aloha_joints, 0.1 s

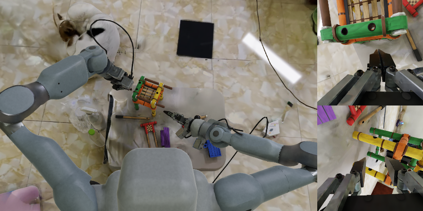R joints 3 21 -81 119 -46 -7 5, 405 -54 94, 53 74 -42, 2 48 88, 34. L joints -55 -52 107 -88 -43 -5 53, 506 121 156, -1 -37 -93, -87 46 -18, 2. Camera -4 -2 1285, 35 -1 -94, -1 -100 0
[-0.953, -0.902, 1.861, -1.529, -0.751, -0.082, 0.931, 0.02, 0.044, 0.358, -1.405, 2.086, -0.810, -0.125, 0.092, 0.34]

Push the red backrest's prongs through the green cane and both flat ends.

[-0.953, -0.902, 1.861, -1.529, -0.751, -0.082, 0.931, 0.02, 0.162, 0.438, -1.388, 2.205, -0.851, -0.097, -0.319, 0.44]
